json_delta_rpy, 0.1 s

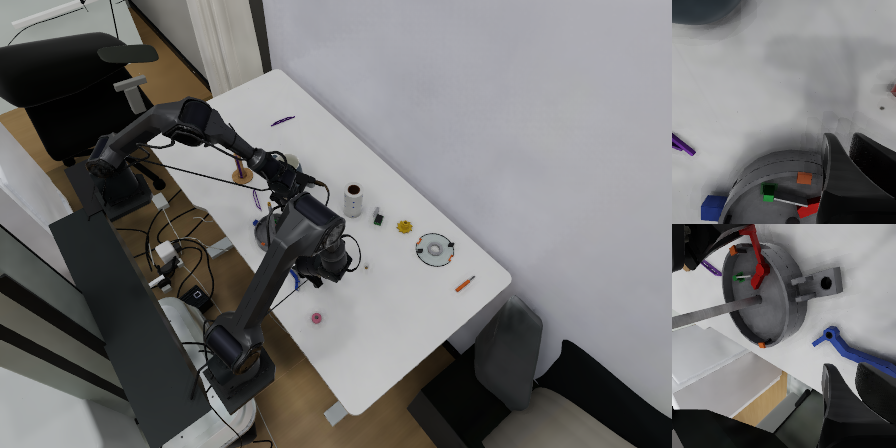R 254 -111 56, -14 65 -74, 2 -75 -66, 17. L 362 26 35, 17 6 -98, 43 -90 2, 14. Camera -2 -611 1095, 34 43 -84, 78 -62 0

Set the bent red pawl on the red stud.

{"left": {"grip": 0.13}}
